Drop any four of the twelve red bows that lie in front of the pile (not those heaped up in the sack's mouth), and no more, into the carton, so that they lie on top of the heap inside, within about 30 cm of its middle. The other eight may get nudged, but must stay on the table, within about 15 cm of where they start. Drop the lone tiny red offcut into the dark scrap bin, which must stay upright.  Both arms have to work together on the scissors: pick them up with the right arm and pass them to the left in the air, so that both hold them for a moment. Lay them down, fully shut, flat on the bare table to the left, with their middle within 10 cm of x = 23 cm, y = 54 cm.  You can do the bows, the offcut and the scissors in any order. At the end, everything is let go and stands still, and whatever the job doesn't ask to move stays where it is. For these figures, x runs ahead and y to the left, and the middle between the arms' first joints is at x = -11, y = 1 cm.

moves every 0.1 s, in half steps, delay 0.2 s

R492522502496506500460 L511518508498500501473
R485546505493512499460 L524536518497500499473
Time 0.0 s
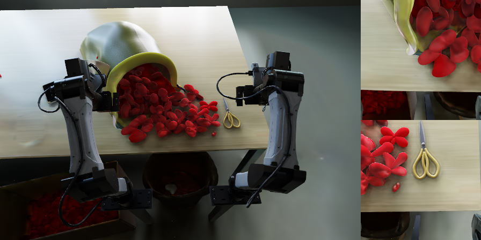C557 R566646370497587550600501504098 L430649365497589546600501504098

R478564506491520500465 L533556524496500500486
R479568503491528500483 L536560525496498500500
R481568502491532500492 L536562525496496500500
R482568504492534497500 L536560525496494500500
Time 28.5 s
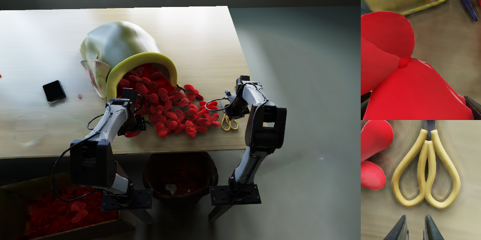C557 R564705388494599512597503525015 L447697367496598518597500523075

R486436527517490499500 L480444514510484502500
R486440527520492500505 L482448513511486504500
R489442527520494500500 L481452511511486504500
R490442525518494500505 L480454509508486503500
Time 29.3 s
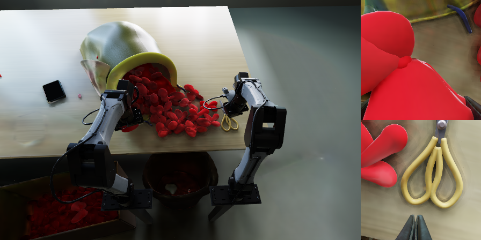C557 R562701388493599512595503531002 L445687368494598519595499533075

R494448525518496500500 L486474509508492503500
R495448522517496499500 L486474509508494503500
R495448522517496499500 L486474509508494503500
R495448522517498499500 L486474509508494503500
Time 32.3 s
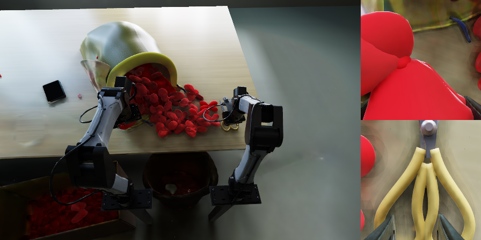C557 R564720391494597525597500523038 L443683369491597522593500536075

R512530474490508498495
R508518485495506498495
R506512488496504500490
R503512488496502500490
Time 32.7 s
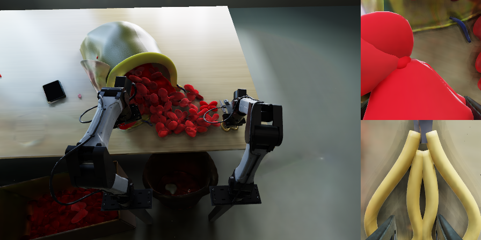C557 R566723389495597522598501520035 L443683369491597522593500536075

R500512487496500500490
R496512486494500501490
R496512486494500501490
R496512486494498501490
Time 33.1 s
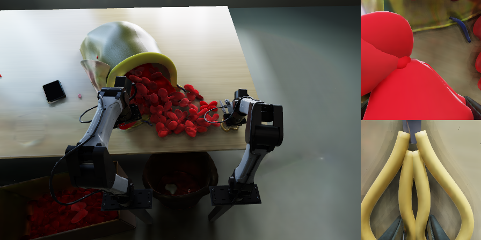C557 R567723389496597523598499518022 L443683369491597522593500536075

R496512486494498501495
R494512487494498501495
R494488487495498503495
R494464487495498503505
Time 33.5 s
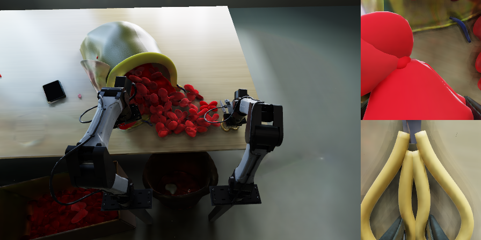C557 R567723389496597523598499518021 L443683369491597522593500536075

R491420491496496502500
R491378509504494500500
R472346535517480499500
R477364559530480497500
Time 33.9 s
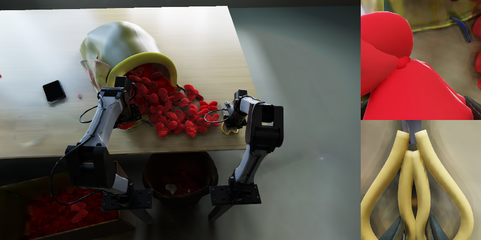C557 R566721382495599510598503518022 L443683369491597522593500536075

R458364555530470499500
R451384536522466501500
R446386535522464501500
R461406540525472501500
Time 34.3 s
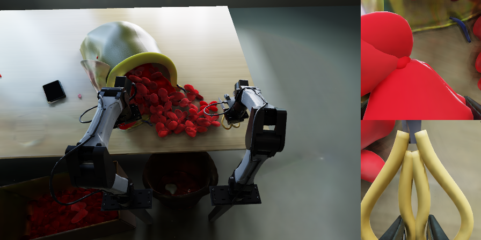C557 R563707383494599510597503524022 L443683369491597522593500536075

R475424536525482501500
R485440529521488503500
R486442527521490503500
R484442527521490503500
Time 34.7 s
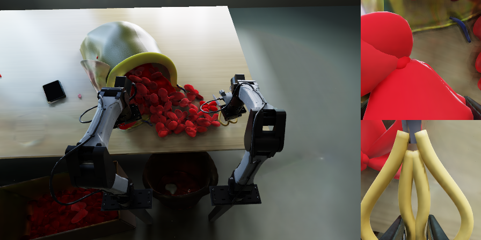C557 R559701384494599511594502533022 L443683369491597522593500536075

R485442525519490502500
R486450522517492503500
R490470516512494501500
R494490505
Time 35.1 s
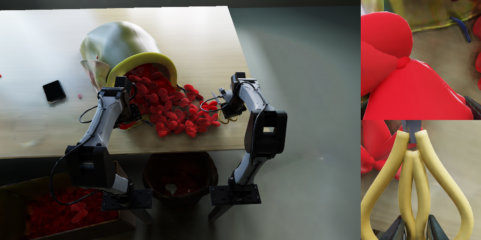C557 R558697386493599515593501536022 L443683369491597522593500536075

hold
hold
hold
hold
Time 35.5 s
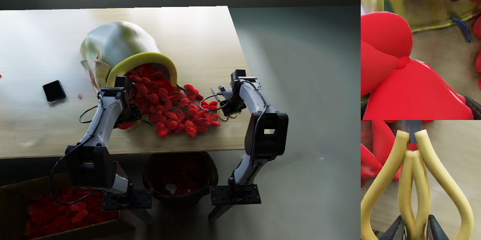C557 R557694387492598519593500538022 L443683369491597522593500536075

L477500493499490498500
L456500486499480498500
L435500480497470499500
L429500476497466499500
L424504474496464497500
L423504472496464497500
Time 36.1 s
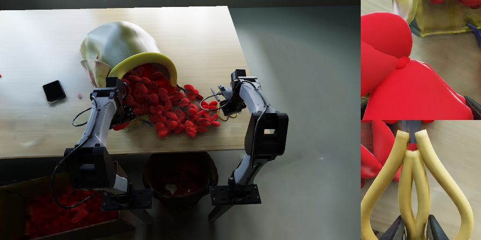C557 R557694387492598519593500538022 L435683367489597520588500547075

L426504469496464497500
L429506467498466496500
L432508464498470496500
L433510461498472496500
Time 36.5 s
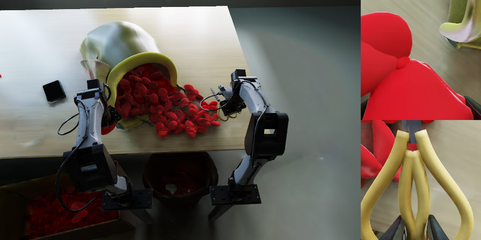C557 R557694387492598519593500538022 L421683362486598516576500565075

L438514454497476495500
L441516450497478495500
R492502497500496500500 L447522443496484495500
R483502492500494500500 L450528442496486495500
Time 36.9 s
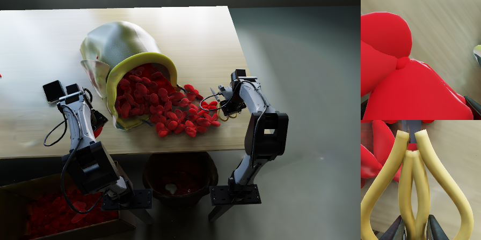C557 R557694387492598519592500538022 L408683356484598513561499579075

R458502482500486500500 L455532437496490495500
R440502471500478500500 L457532436496494497500
R428502461500474500500 L460532435498496496500
R428506450498474501500 L463532436498498496500
